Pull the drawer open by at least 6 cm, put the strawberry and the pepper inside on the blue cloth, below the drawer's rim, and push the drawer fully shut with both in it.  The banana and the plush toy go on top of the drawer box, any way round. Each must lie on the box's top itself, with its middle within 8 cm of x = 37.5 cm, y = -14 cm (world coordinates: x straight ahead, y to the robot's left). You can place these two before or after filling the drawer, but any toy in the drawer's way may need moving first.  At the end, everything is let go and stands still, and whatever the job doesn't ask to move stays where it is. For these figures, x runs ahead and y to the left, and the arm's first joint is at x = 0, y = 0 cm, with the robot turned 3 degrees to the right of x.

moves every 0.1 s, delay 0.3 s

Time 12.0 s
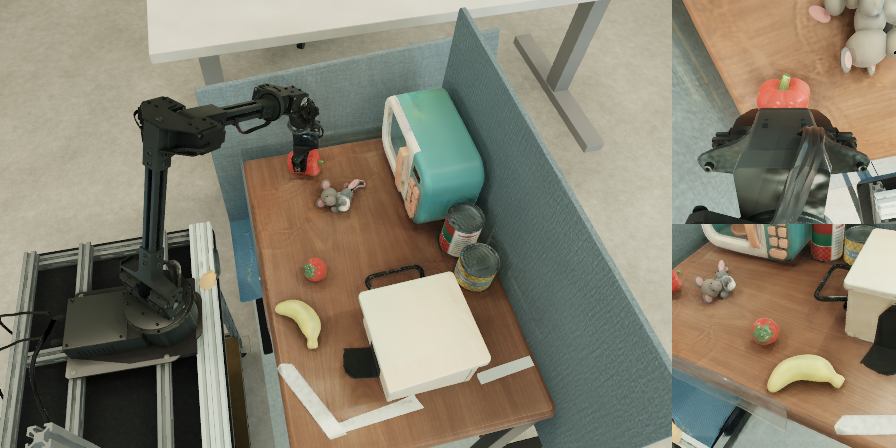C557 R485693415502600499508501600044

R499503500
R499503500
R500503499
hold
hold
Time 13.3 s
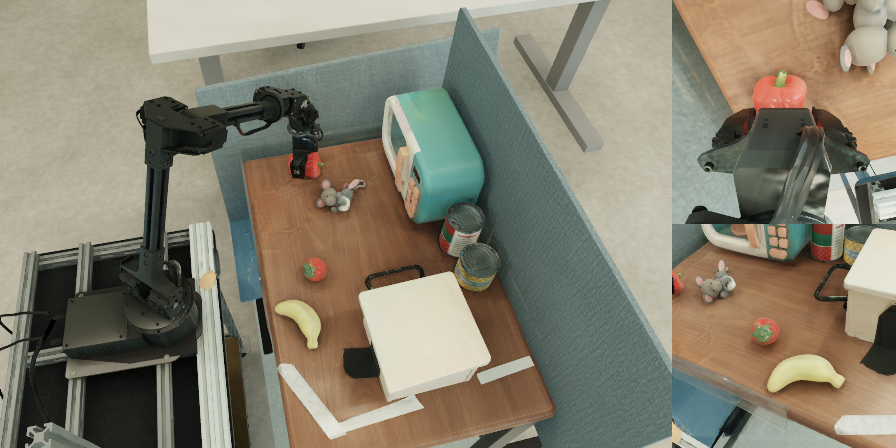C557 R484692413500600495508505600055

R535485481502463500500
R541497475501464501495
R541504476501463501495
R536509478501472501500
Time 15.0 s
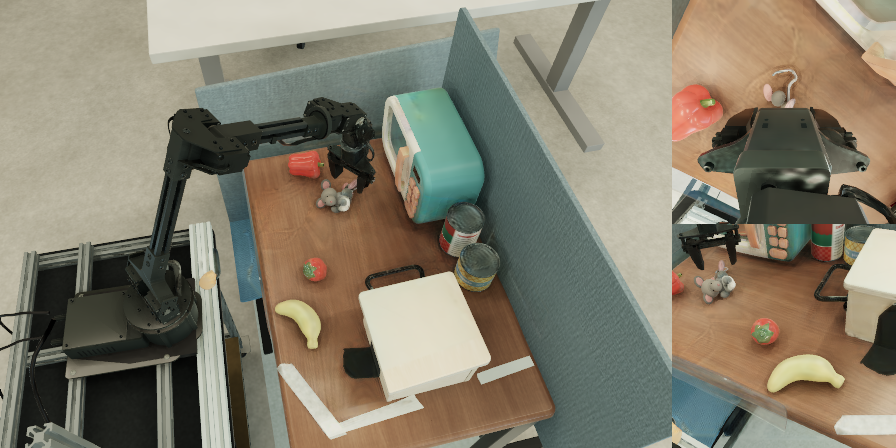C557 R507688400504600500420503560051

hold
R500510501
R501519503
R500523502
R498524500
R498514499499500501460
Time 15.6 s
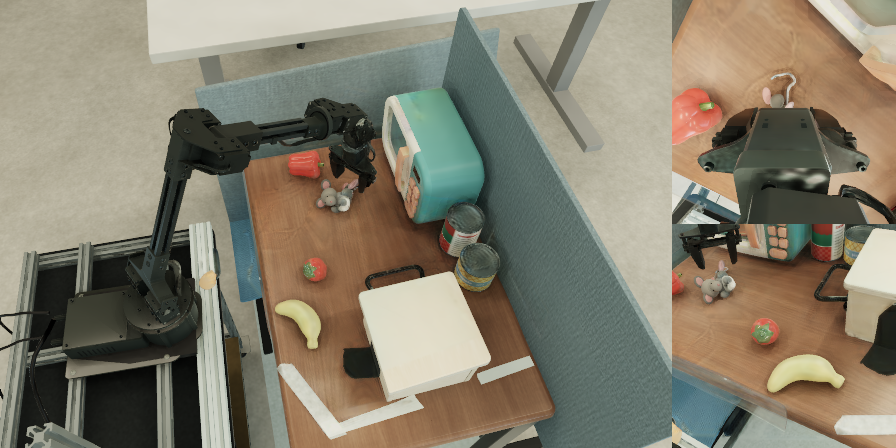C557 R508690401505600502420503560051

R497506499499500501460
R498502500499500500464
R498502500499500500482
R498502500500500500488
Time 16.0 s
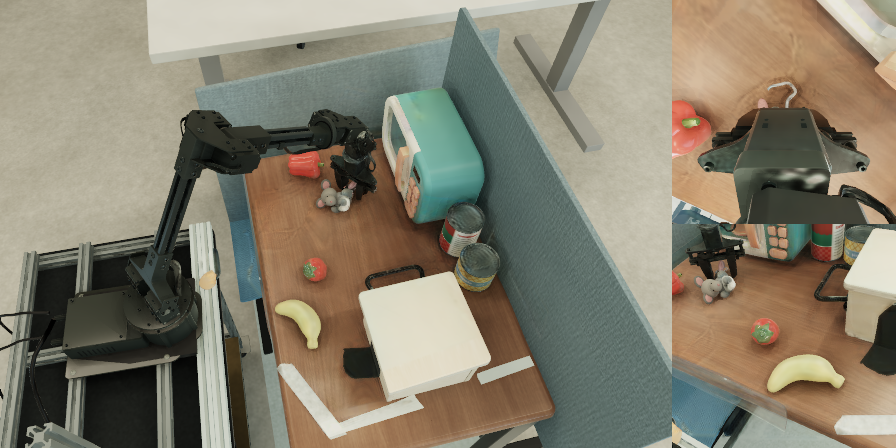C557 R509696401505600502420503560018

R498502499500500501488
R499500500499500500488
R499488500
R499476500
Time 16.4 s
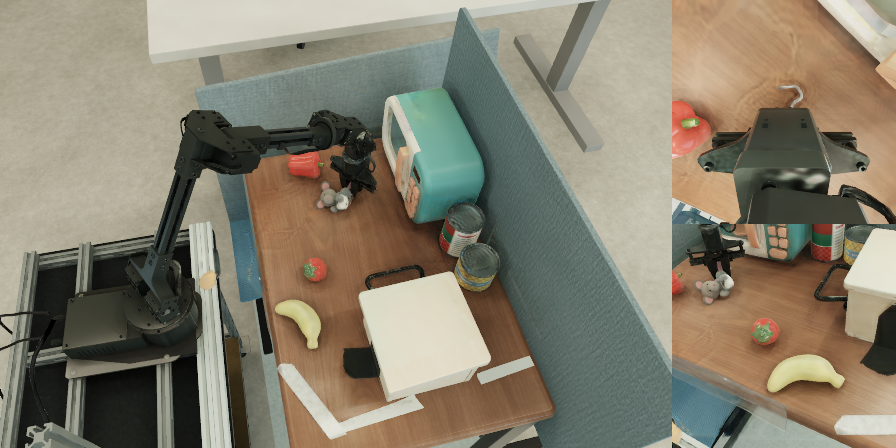C557 R508696401505600502420503560013

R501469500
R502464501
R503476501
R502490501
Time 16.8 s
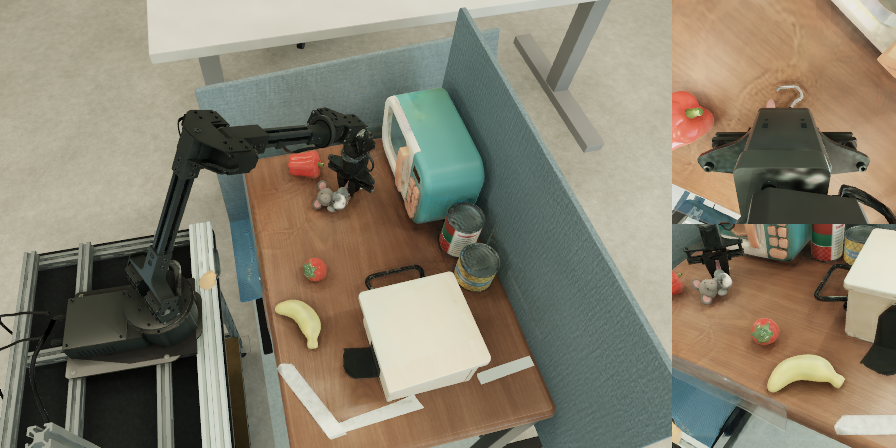C557 R507692400502600499420502560013

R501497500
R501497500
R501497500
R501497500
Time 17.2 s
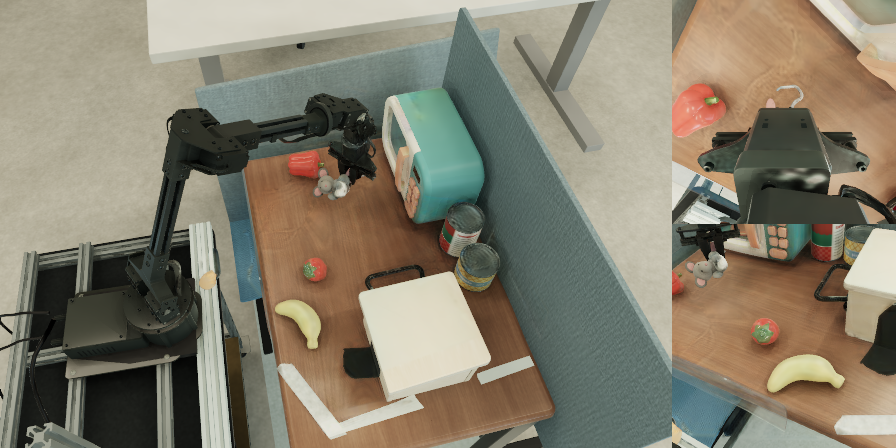C557 R507686400503600500420502560013

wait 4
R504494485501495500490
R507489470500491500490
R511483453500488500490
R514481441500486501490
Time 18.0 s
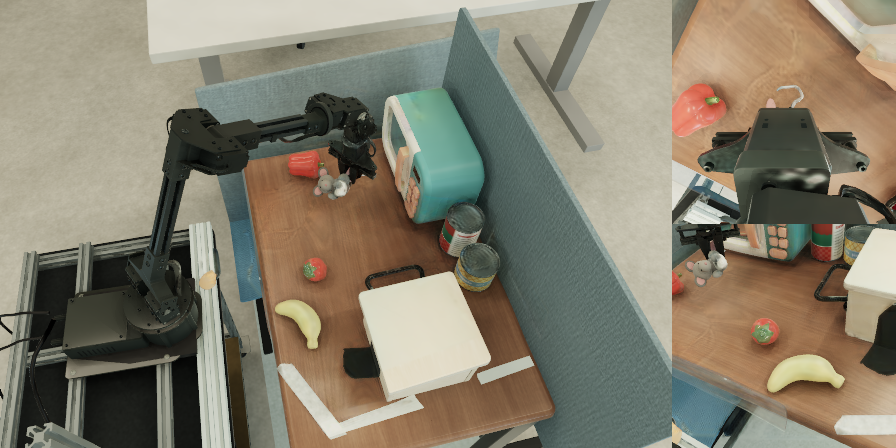C557 R508685400504600501418502557013

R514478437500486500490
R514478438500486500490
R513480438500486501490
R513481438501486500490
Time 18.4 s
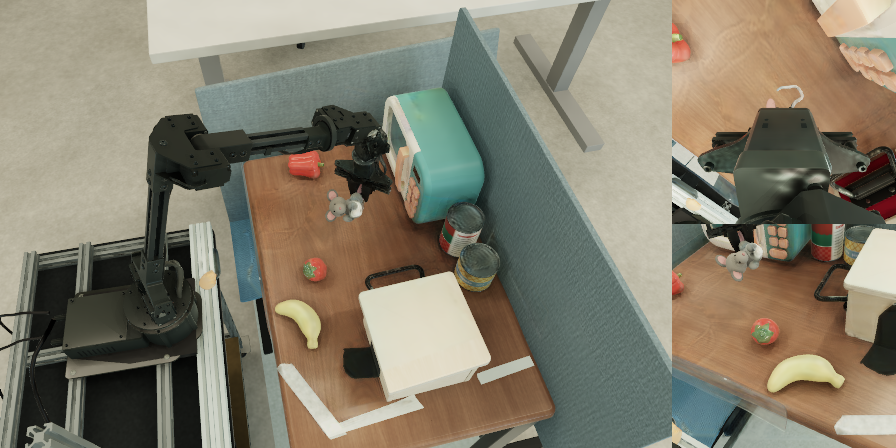C557 R513676379505600501407504537013

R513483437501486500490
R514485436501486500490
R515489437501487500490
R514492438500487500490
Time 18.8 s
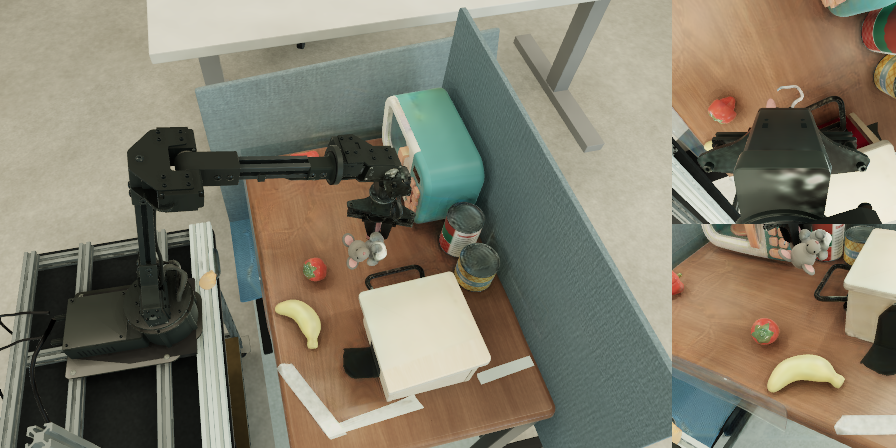C557 R518669354502600502401502512013

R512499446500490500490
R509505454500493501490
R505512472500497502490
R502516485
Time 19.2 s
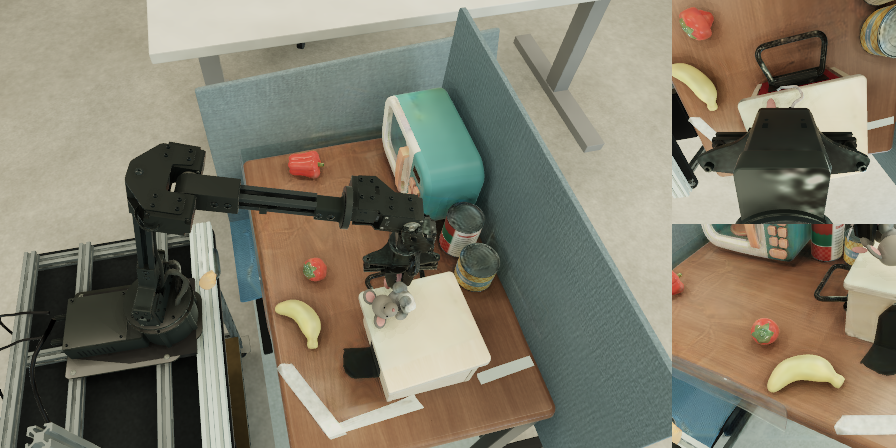C557 R523664331504600503400504492013

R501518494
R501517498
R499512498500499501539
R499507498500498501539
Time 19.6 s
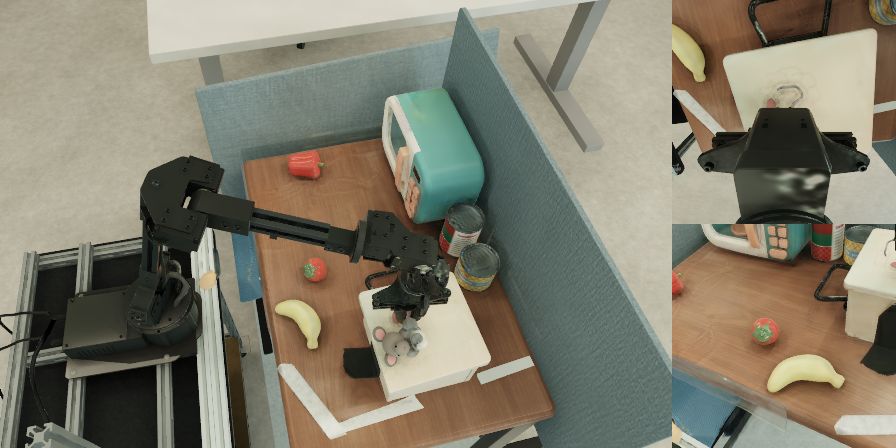C557 R525667324504600504401504490013

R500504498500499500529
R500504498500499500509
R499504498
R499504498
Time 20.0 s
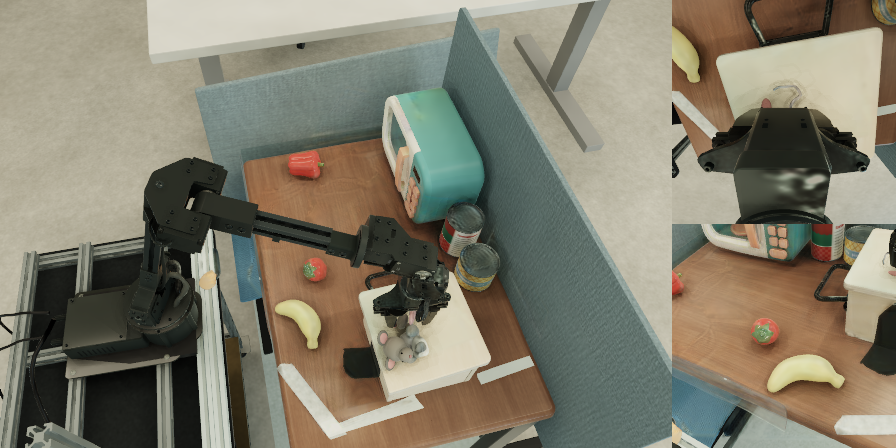C557 R525669324503600504401504489049

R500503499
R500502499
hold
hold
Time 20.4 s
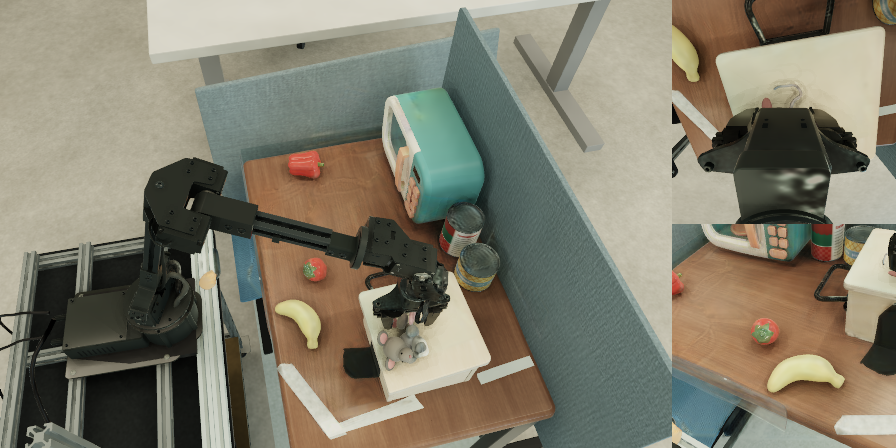C557 R525670323503600504401504489050

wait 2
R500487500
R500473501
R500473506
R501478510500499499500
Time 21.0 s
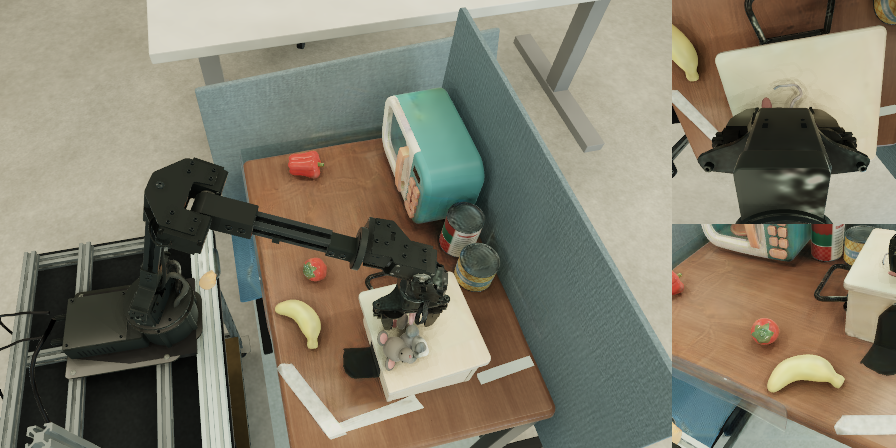C557 R525670323502600504401503488050

R500491532500495499500
R500502551500493499500
R500514556500492499500
R499524551500492500500
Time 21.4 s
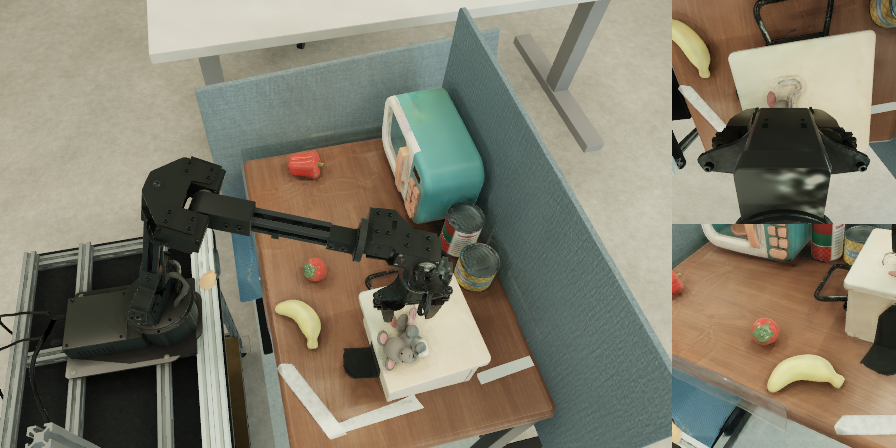C557 R525663326501600504401502486050

R498535532500494500500
R499544517501494500500
R497545508500497502500
R497539504
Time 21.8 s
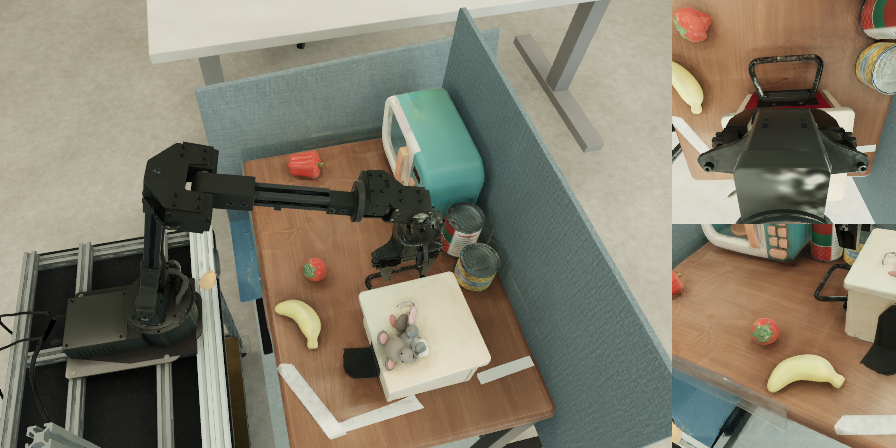C557 R525671344505600504403506476050

R498530504500500501470
R499525503500500501470
R499513503501500501483
R499504503
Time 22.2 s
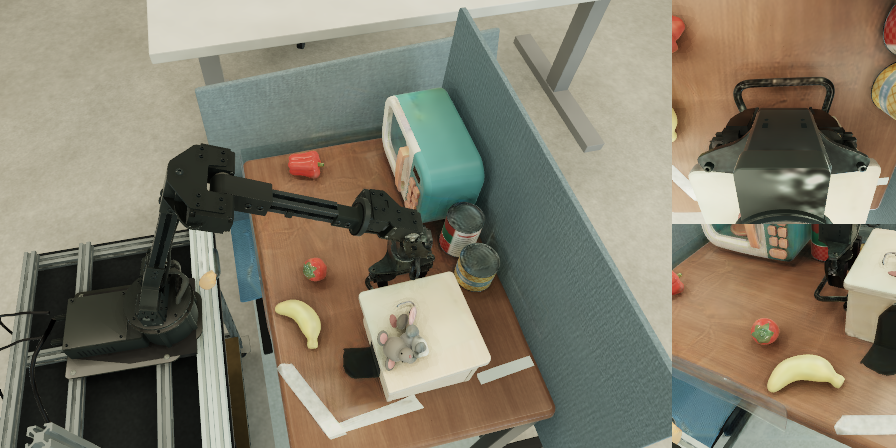C557 R525687345503600504403504475038

R500500503
R500500503
R500500503
R500500503
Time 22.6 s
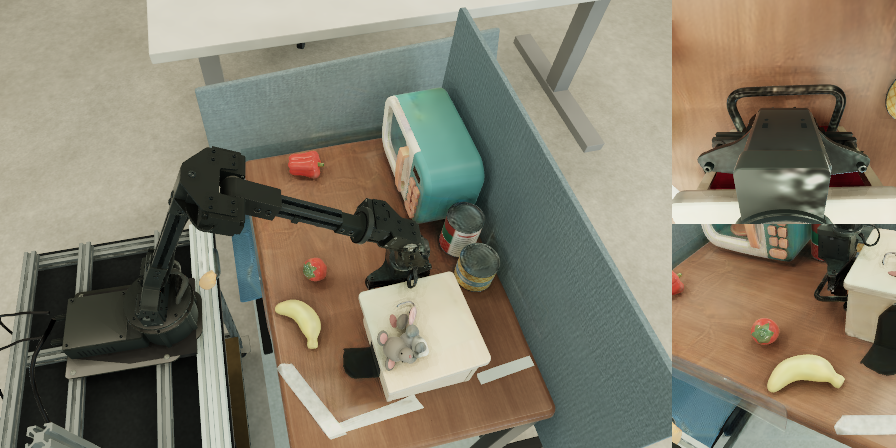C557 R525691345502600504403503475021

R500499502
R500499502
R500499502
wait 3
R497500510
R495500519
R491500534
R488500544
R486500552
R486500554
R488500543
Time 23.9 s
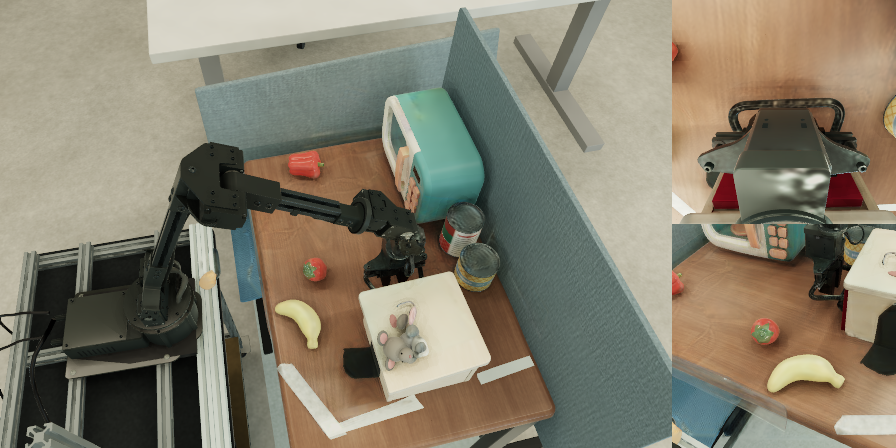C557 R522691354501600503403502476021

R491499532
R494499523
R496499519
R498499514
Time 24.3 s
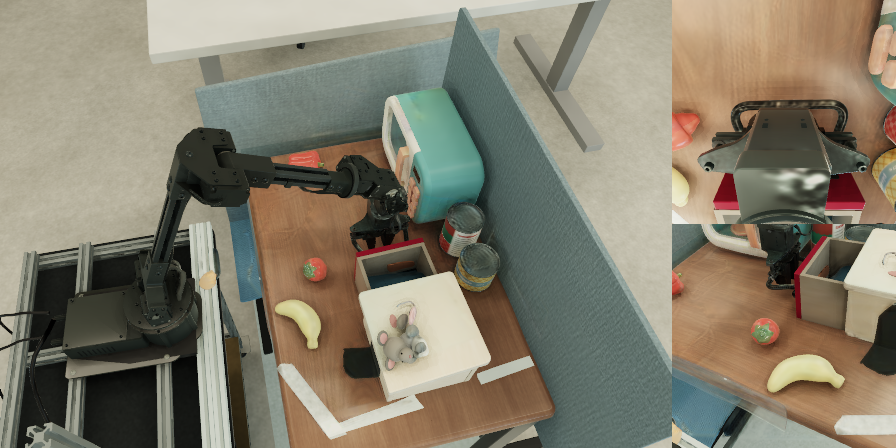C557 R518692370501600503404502474021

R499499508
R502499496
R504499487
R503499490
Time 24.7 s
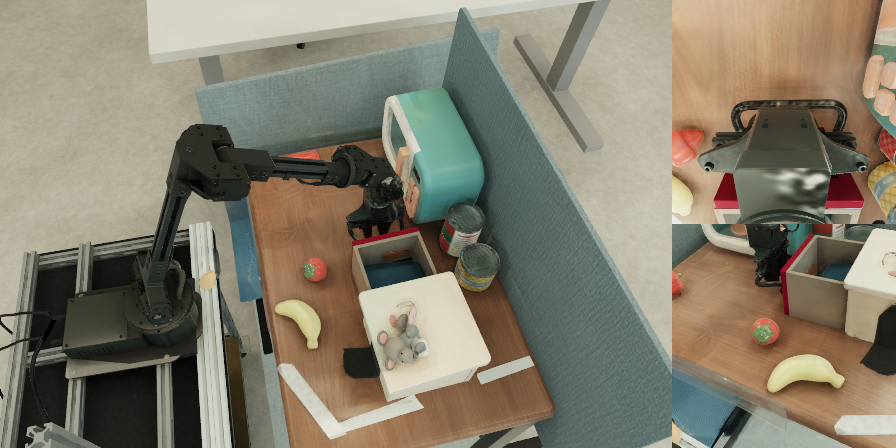C557 R517691373501600503404502474021

R502499496
R502500497
R502500497
R502499498
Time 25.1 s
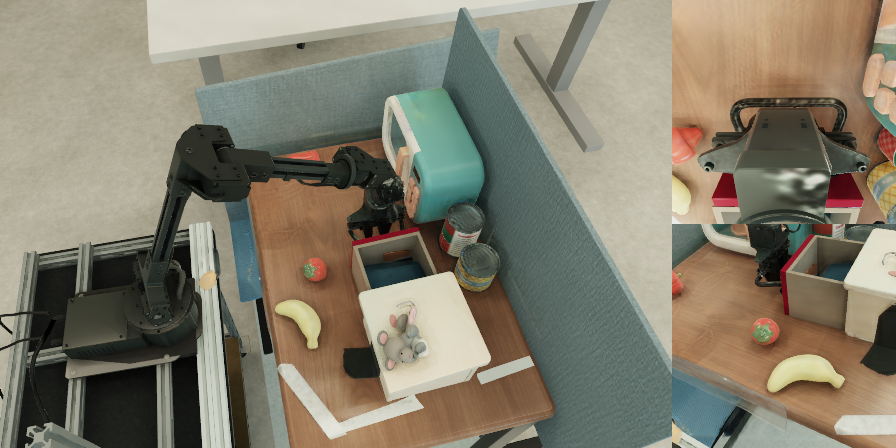C557 R517691372501600503404502473021

R502499498
R502499498
hold
hold
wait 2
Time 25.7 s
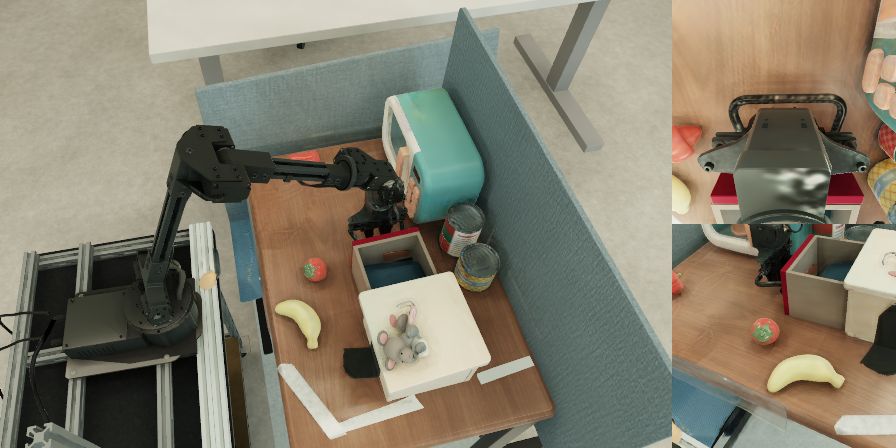C557 R518691372501600504404502474021

R499485500500502500500
R499470500499503500500
R495465506500518500536
R493465513500533498536
R482477524500538499522
R474487534500540500500
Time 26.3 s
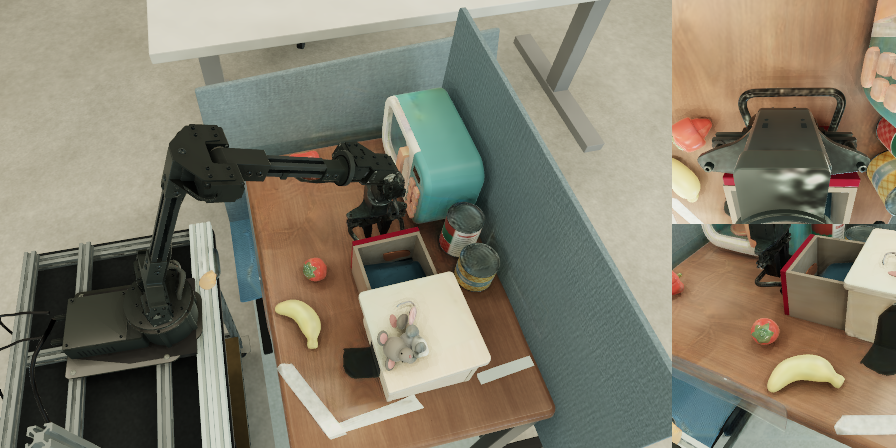C557 R517684372501600503401501486034

R470493540500539500500
R469496540500539500500
R468497539499539500500
R469497538499539500500
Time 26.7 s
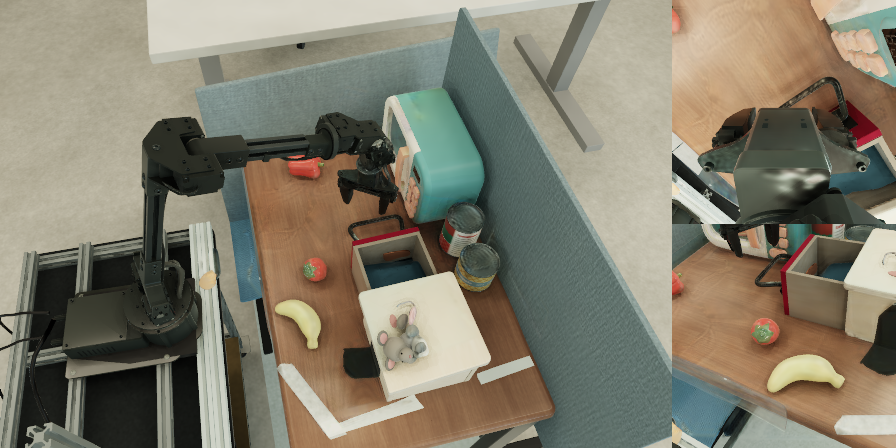C557 R510676383504600502412502548055

R469496537500539500500
R470496537499539499500
R472498535498538499500
R472499536499537499500
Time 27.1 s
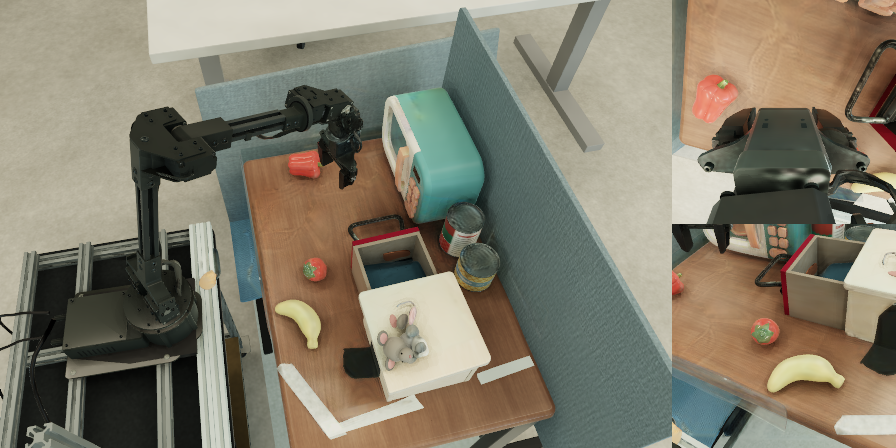C557 R498676398501600500459500591055

R478513526498523499500
R484526517498509499500
R492531508498504499500
R496530501
